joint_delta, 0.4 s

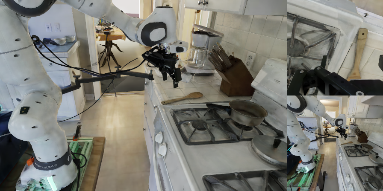R joints 10 -8 21 -127 3 131 7, 475 288 148, 17 9 -98, -43 90 1, 83. Camera 322 -496 509, 3 88 -48, 100 -2 1

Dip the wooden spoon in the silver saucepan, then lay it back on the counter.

R501539511537471504532500
